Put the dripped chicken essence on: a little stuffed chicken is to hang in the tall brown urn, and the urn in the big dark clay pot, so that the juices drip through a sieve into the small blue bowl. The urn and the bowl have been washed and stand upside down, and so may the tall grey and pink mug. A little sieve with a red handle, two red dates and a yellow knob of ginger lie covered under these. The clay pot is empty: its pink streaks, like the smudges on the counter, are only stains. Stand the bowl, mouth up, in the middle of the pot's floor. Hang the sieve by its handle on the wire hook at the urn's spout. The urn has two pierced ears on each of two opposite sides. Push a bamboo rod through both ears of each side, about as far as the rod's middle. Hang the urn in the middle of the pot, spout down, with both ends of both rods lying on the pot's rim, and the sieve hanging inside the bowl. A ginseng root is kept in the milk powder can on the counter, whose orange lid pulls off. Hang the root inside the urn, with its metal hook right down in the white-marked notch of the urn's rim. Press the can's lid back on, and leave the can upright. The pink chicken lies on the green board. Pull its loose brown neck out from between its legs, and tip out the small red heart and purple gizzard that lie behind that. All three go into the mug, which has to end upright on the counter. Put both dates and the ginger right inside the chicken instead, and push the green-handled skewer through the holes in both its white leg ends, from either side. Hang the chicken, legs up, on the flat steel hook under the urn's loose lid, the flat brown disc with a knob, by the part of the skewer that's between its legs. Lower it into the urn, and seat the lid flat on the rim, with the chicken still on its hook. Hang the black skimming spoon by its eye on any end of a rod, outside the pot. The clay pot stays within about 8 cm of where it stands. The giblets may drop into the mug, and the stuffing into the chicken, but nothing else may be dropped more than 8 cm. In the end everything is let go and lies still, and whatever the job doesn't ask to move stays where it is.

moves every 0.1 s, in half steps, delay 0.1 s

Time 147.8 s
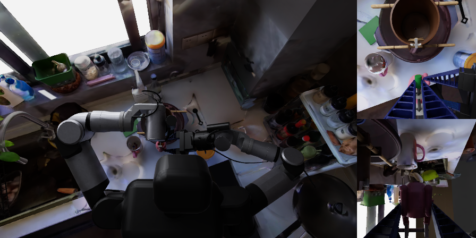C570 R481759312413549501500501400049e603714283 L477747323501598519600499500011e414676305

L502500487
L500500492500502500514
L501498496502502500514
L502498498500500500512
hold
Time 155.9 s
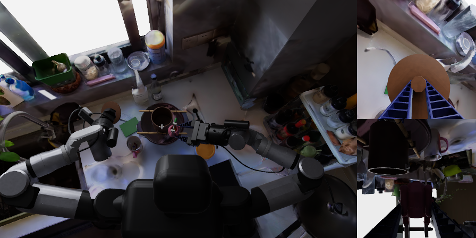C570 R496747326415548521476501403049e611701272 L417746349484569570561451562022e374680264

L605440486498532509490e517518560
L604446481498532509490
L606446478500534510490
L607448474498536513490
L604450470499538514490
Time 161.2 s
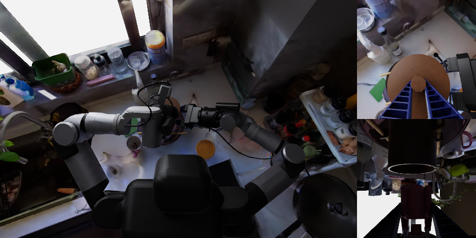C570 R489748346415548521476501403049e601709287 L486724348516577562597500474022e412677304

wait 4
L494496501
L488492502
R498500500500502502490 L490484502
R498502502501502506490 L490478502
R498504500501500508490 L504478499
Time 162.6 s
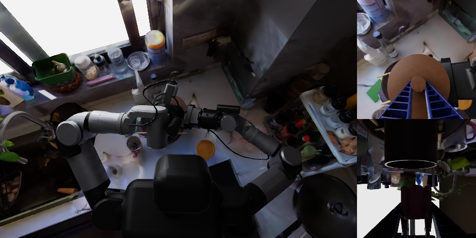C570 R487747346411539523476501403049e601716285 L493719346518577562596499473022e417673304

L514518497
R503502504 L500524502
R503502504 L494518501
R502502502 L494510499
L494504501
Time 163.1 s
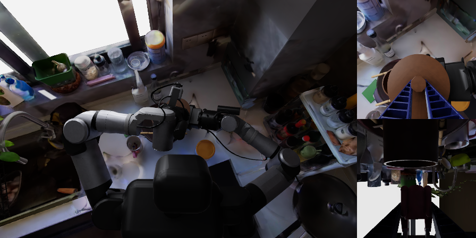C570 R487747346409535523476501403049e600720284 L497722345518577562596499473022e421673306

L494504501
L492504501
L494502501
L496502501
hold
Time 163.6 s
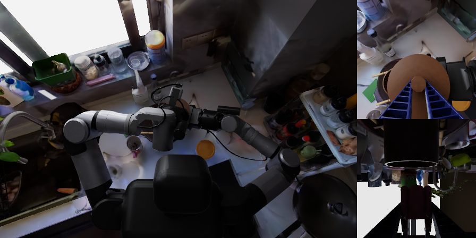C570 R487747346410535524475501403049e601720284 L496722345517577562596500474022e421673306

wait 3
L498508500
L496518501
L498514498
L496512499
L494512501
L494510501
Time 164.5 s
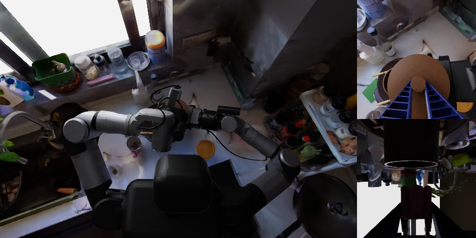C570 R487747346410535524475501403049e601720284 L495725345517577562597500474022e420674306

L492502501
L490500502
L490500502
R502500500499500494490 L492500501
R504502499496500491490 L492498501
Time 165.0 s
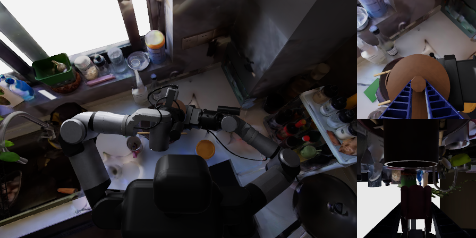C570 R487748346410536523475501403049e601719284 L492726346516577562597500474022e418675306

R504498499498500490490 L492498501
R504500499498500490490 L494498501
R502498500498498490490 L496496501
R502498500498498490490 L498494500
R504498499498500490490 L500492500
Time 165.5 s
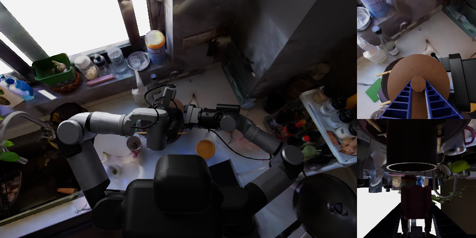C570 R488748346413545522475501403049e601712286 L490726346517577562597500474022e416675305

R506500497498500490490 L500492500
R504498497498498490490 L500490500
R504500497498498490490 L500490500
R504498499498500490490 L500488500
R504500497498500490490 L500490500
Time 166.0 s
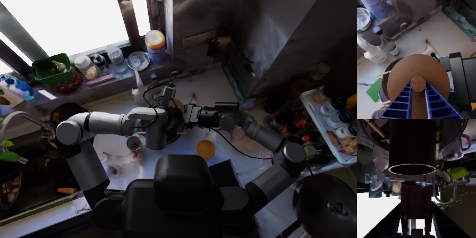C570 R489748346417552521475501403049e601706288 L490724346517577561597500474022e415675305

R502498498499500494490 L500492502
R504500497498500490490 L500496502
R508500499497498484490
R506498499497498486490
R502498502
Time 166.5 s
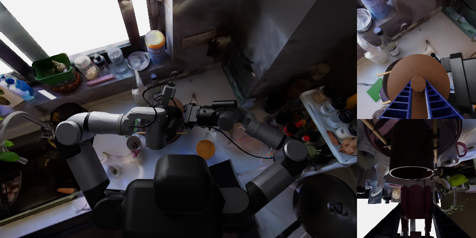C570 R490748345423560520476501403049e600701290 L490723347517577561597500474022e415674304

hold
hold
hold
hold
R500500500500500500533
R502500500500500500533
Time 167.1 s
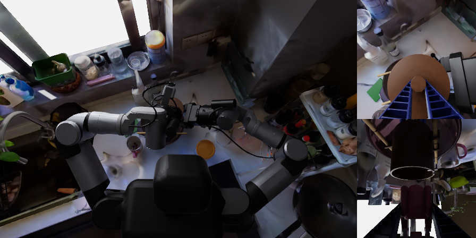C570 R491748345424562520476501403051e599699290 L490723347517577562597500474022e415674304

R502500500500500500527
R500500500500500500508
hold
hold
hold
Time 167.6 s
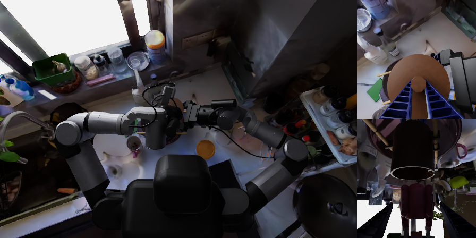C570 R491748345424562520475501403080e600699289 L490723347517577561597500474022e414675304

R521490494 L496500501502516500490
R541480488 L491500504502530500490
R553476490 L487502505500534498490
R551478488 L489504504498534498490
R531488494 L487502505498534500490
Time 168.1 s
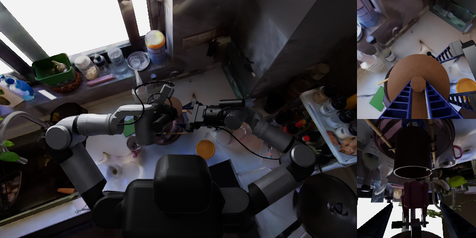C570 R499744343424562520476501403080e603697285 L488723347530577557589500454022e406677301

R510496498 L487500507500534498490
L487500507500532498490
L487502507498532498490
L489500506498534498490
L487498508500532498490
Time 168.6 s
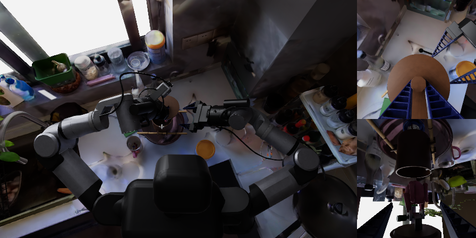C570 R501743343424562520475501403080e605696282 L485723348546577544568500427022e396682297

L487498508500532498490e487530498
L487498508500532498490e493530503
L489502506498532498490
L489502506498532498490
L489502506498534498490
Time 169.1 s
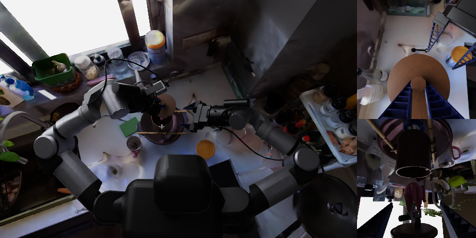C570 R501743343424562520475501403080e605696282 L482723350558577527542500409022e393688296

L489502506498534498490
L491504506498532498490
L491506504498532498490
L494510503498534498490
L498512502498534498490
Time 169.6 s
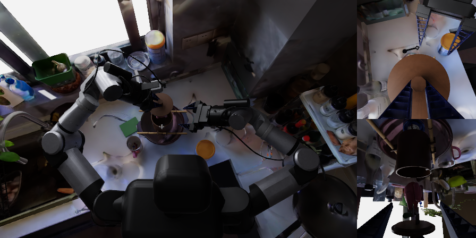C570 R501743343424562520475501403080e605696282 L479724351563577507510500401022e397692300

L502506500498518498490
hold
hold
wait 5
L500522498
L500544498
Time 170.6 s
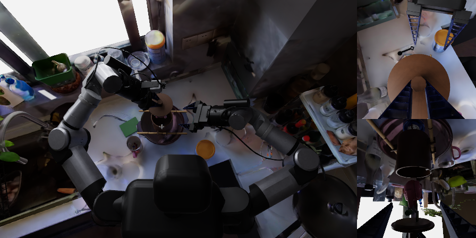C570 R501743343424562520475501403080e605696282 L479726351564576499499499400022e400694303

L498558498
L499556496
L497556496502500502490
L498556498
L498556498
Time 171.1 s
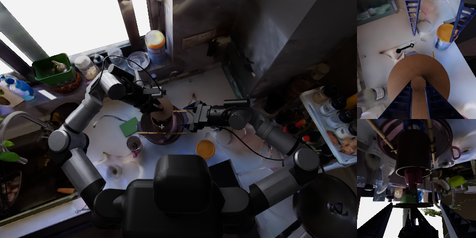C570 R501743343424562520475501403080e605696282 L479739351564577500500500400022e398700301

L500556498e500538498
L500558498e502540498
L502554498
L500550500
L502548498
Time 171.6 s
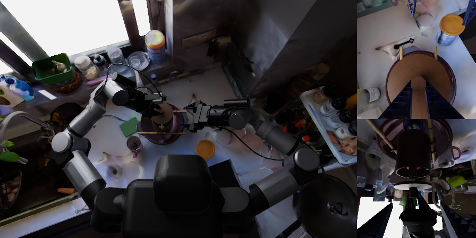C570 R501743343424562520475501403080e605696282 L479752351564577500500501400022e396707300

L500540498
L500534498
L500524498
L500518498
L500510498500502500519e504516501
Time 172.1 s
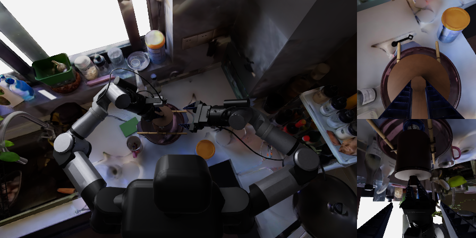C570 R501743343424562520475501403080e605696282 L479760351564577500500500400022e396711299

L502506498498502500519e504514501
L500502500498500500517
L498504500
L498506498
L498506498
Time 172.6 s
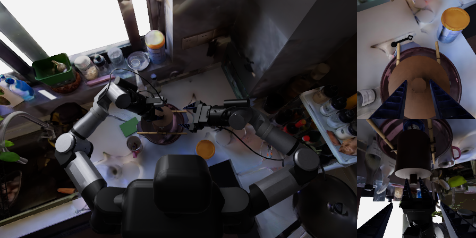C570 R501743343424562520475501403080e605696282 L479760351564577499499500400040e397713300

L498506498
hold
hold
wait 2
R505512503507490495500 L490488500
R510522508514482487500 L480476500
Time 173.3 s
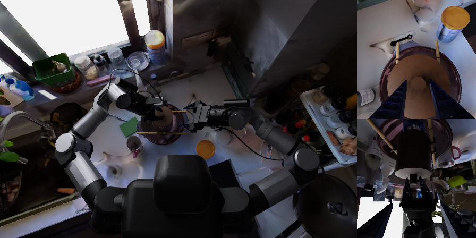C570 R502743343424562519477502403081e605696283 L479760350564577499499499400040e396712299

R518536519523474479491 L460456501500492502500
R525546526532464474491 L447444500498486502500
R528550527533460471488 L435452492497474507500
R528548527533462469493 L428468483494462511500
R528550527533462469490 L422492472490454514500
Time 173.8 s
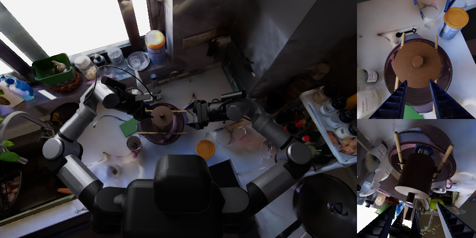C570 R507754347434574515511529405068e601700288 L466751349560580506515496401040e389705293

R527550525533460469493 L418508466490450514500e447472433
R527552525533460469489 L417522461489450516500e453474432
R527550525533462471492 L421526458489450516500
R527552523533462471489e485520515 L421528458491450516500
R527552523533460469493e484520513 L421528458488450514500
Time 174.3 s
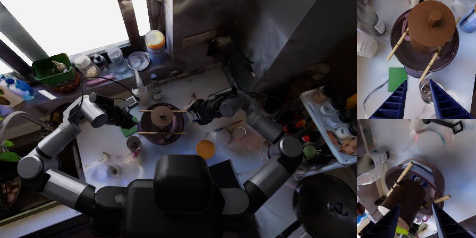C570 R515767354451585519553547430053e596702294 L444754341541588522560492420040e377697277

R522552522531460470490 L438522465490462512500
R525552524533460469493 L457516476494472509500
R524554522533460469490 L481506487499486504500
R522554518533460471493 L495502495
R519554517531460472491
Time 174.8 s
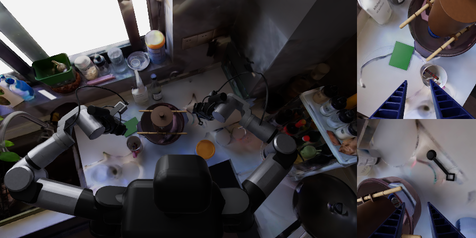C570 R522780360466589532586543471038e593706296 L432758335528592526579493439040e373689268

R521556516531460470494
R517558515533458469495
R516560511533458471500e500536492
R514562508531460472500e502544489
R511562506531460472500
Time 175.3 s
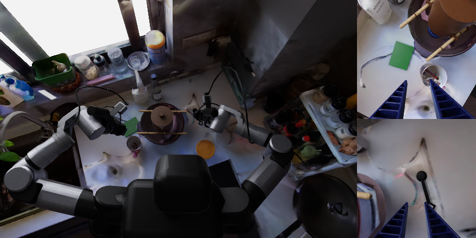C570 R529794366476584549597518516029e593711295 L432758335528592527579494439040e373689268

R502548502522468478500
R502538498515478485500
R498518500509488492500
R499512494
R496502499
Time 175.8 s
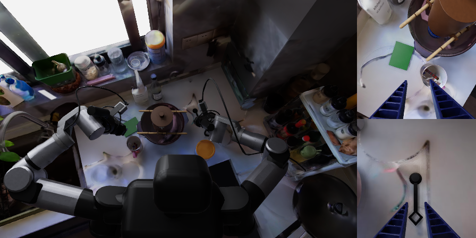C570 R530803367478579557593499537029e593718293 L432758335528592527579494439040e373689268

hold
hold
R496520501
R498538500
R500548498
R502544498
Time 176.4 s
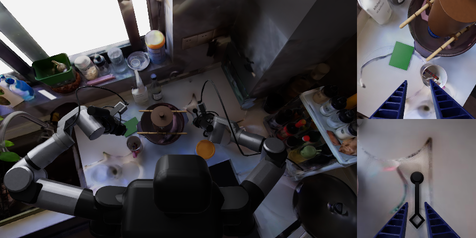C570 R529807367478579557593499538029e592720293 L432758335528592527579494439040e373689268

R500536498
R502530498
R500522500
R500516500
R500508500500502502470
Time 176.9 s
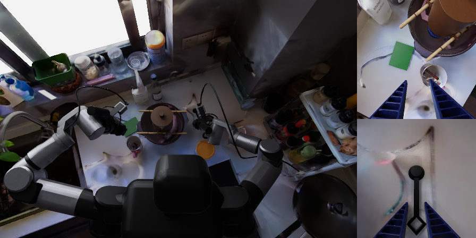C570 R530815367478579557593499538029e590725293 L432758335528592527579494439040e373689268

R500504500500502502470
R498500500500500502484
R498500500500500500492
R500500500500500500492
R500500500500500500492
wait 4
R500482500
R500464500498500502492
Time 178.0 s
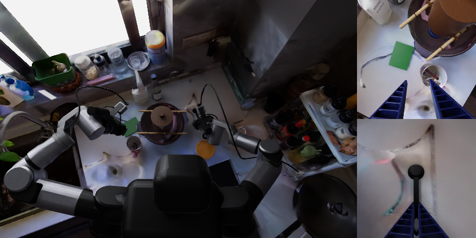C570 R530815367478579557593500537008e590724293 L432758335528592527579494439040e373689268

R500442500491510508492
R499434496484518511492
R497440493473528519492
R497454484466534525492
R503466481462538525492e502488502
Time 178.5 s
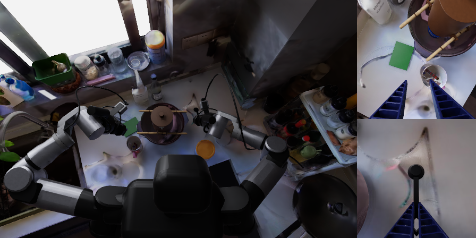C570 R529803364476585546597516520008e592717294 L432758335528592527579494439040e373689268

R504472477462540525492e504498497
R501480471460540526492
R500486467460540526492
R500488467460542526492
R499490464460540526492
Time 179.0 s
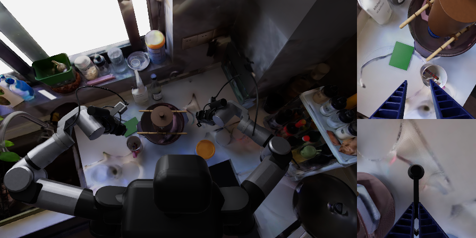C570 R528797356467591524589539475008e593715294 L432758335528592527579494439040e373689268

R499492464460540526492
R499494464460542526492
R495496464460540528492
R493498465458540528492e510530478
R493500465458540526492
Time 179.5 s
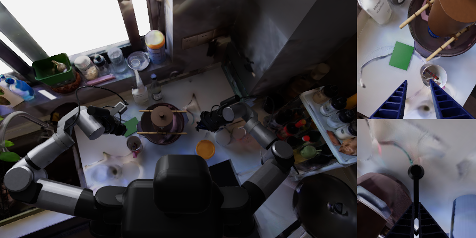C570 R526795346449586506560541431008e595718290 L432758335528592527579494439040e373689268

R485498464458540528492
R483498464458540528492
R482500467460540526492
R477500474460540526492
R471500477460538528492
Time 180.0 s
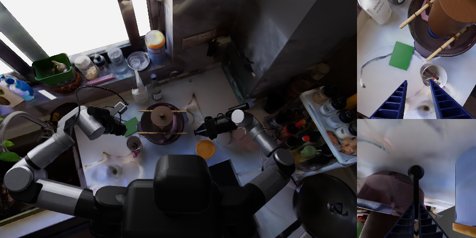C570 R521794338429571498521519404008e598725284 L432758335528592527579494439040e373689268

R475500486470530522492
R482502491478522514492
R489498498489510508492
R495500497
hold
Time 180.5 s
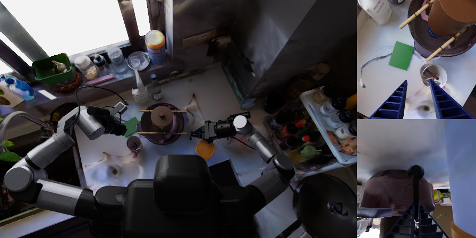C570 R517795335420560500500500400008e599730279 L432758335528592527579494439040e373689268

hold
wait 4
R487498498
R477498498498502502492
R471500497
R475502497
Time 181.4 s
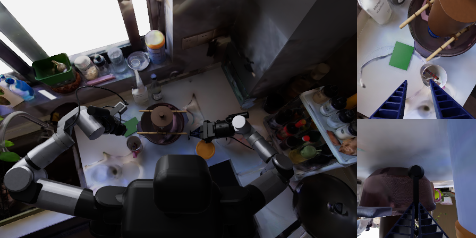C570 R514794335419559500499500400008e598730280 L432758335528592527579494439040e373689268

R479502498
R482502499
R481502497
R481500497
R483502497
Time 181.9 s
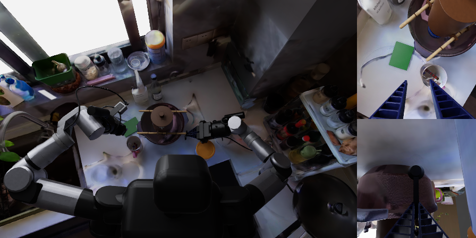C570 R509794335419559500499499400008e597731281 L432758335528592527579494439040e373689268

R484502499
R486502499
R487500498
R491502498500500500514
R496502499500500502512
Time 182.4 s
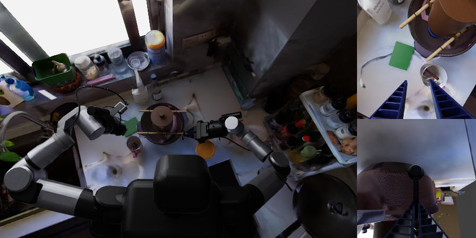C570 R506794335419559500499499400009e596732282 L432758335528592527579494439040e373689268

R500502498500500500510
hold
hold
hold
hold
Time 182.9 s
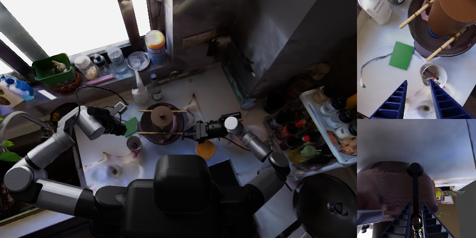C570 R505794335419558500499500400019e596732281 L432758335528592527579494439040e373689268

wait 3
R516492501
R533484500
R551464501
R561448499
R559432501
R551424499
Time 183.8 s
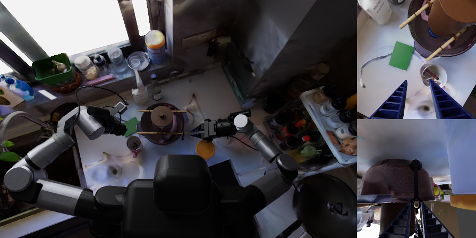C570 R516786335419559500499499400019e601726279 L432758335528592527579494439040e373689268

R535436500
R524452500
R510474498
R502490500
R498498498
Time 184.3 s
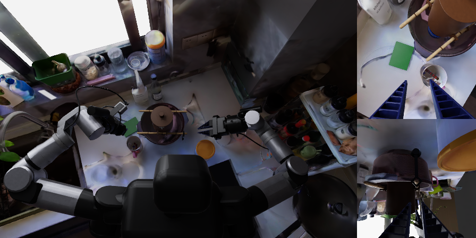C570 R524774335419559501499500400019e606718276 L432758335528592527579494439040e373689268

hold
hold
hold
hold
hold
